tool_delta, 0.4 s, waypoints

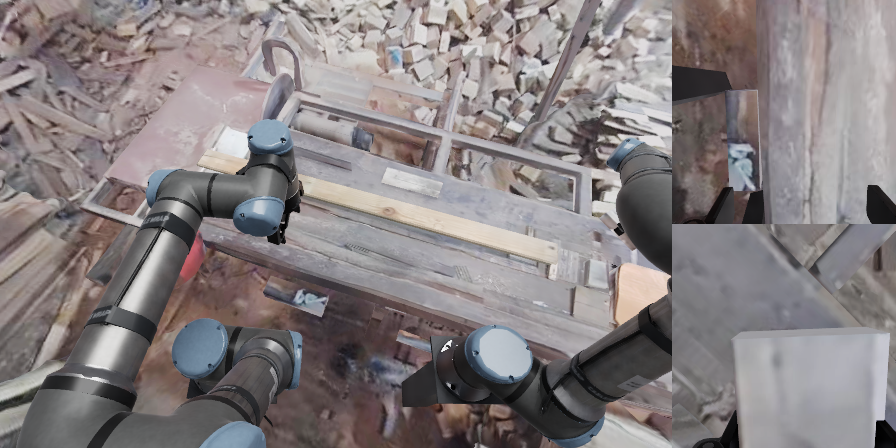R 839 897 510, -1 100 -1, 91 1 41, 80. L -101 786 441, 2 100 0, 34 -1 94, 88. Camera 991, 2 87 50, 100 -2 0

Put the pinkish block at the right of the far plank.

R618381499499499538460 L500500500500500500500
